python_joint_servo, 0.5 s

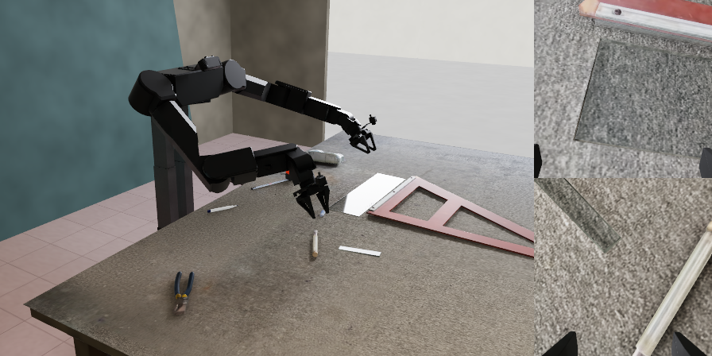R joints -52 3 57 -67 -52 -79 51, 593 -75 100, 53 -14 -84, -48 -86 -16, 48. L joints 20 -69 -29 66 80 -9 -30, 473 598 119, 74 -1 -68, 11 -99 13, 86. Camera 1326 -1475 791, -52 78 -34, 83 56 0
right.servo_j([-0.915, 0.052, 1.003, -1.177, -0.904, -1.380, 0.895])
right.gripper.move(0.048)
left.servo_j([0.354, -1.202, -0.503, 1.147, 1.396, -0.150, -0.516])
left.gripper.move(0.086)

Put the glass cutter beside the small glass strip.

right.servo_j([-0.844, -0.051, 0.841, -1.092, -0.812, -1.453, 0.850])
left.gripper.move(0.085)
